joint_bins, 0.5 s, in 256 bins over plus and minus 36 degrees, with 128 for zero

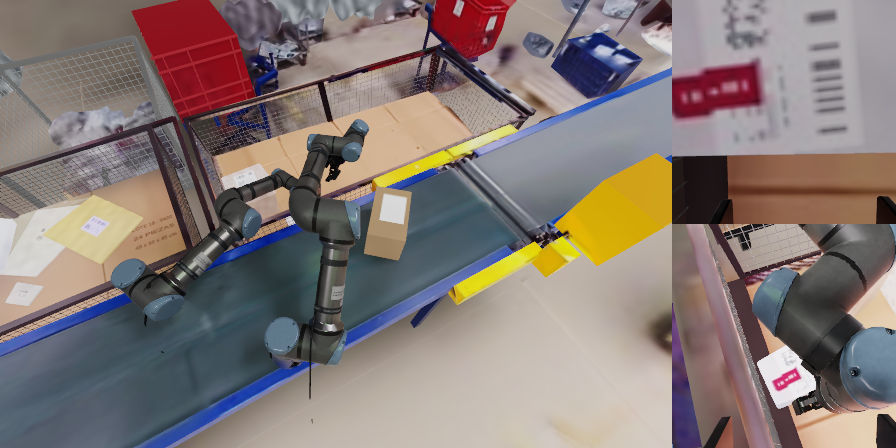R joints -78 -142 -48 -90 118 -109, 766 -153 502, -23 44 -87, 89 47 0, 88. L joints -106 -179 -26 -67 90 206, 796 -59 121, -5 2 -100, 67 74 -2, 88. Camera -150 -550 1628, 50 19 -85, 35 -94 0

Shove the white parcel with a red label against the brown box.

128 128 128 128 128 128 255 127 112 145 126 129 126 255
